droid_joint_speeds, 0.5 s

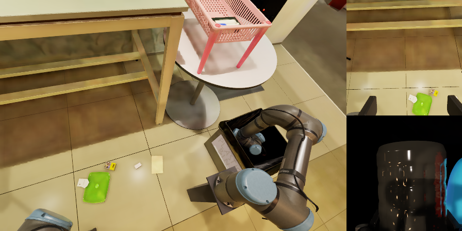R joints -145 -181 -87 -31 111 -77, 208 -747 133, 7 56 -83, 30 -80 -52, 75. L joints -46 -53 -110 -86 72 41, 371 439 1053, 48 0 -88, -2 -100 -1, 88. Camera 86 -14 1394, 40 -29 -87, -34 -93 15

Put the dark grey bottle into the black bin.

[0.00, -0.01, 0.01, 0.00, 0.00, 0.00, 0.00, 0.00, 0.00, 0.00, 0.00, 0.00, 0.00, 0.00]
